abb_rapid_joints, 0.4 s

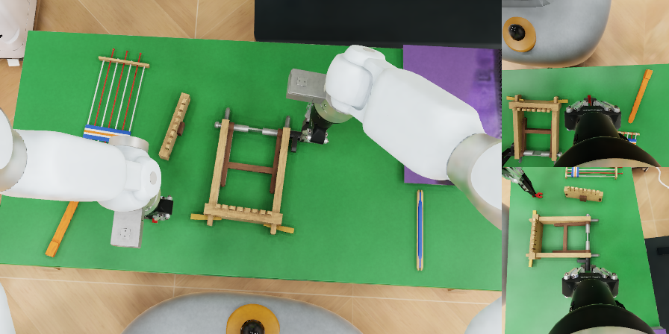R joints 20 75 -101 58 57 -22 -41, 562 -70 276, -1 20 -98, 100 -6 -2, 16. L joints -43 -71 133 -102 12 -10 20, 380 197 273, 0 0 -100, 0 100 0, 9. Camera 172 -2 1461, 26 2 -97, 9 -100 0
T_ROB_R: MoveAbsJ [20.5,74.9,-101.1,58.3,57.3,-22.3,-41.1], vmax, fine, tool0;
T_ROB_R: g_MoveTo 15.9;
T_ROB_L: MoveAbsJ [-42.7,-71.3,133.2,-101.7,12.2,-10.3,19.9], vmax, fine, tool0;
T_ROB_L: g_MoveTo 9.3;

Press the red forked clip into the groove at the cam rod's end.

T_ROB_R: g_MoveTo 0.0;
T_ROB_L: MoveAbsJ [-42.6,-71.2,133.2,-101.5,12.1,-10.4,20.0], vmax, fine, tool0;
T_ROB_L: g_MoveTo 19.9;
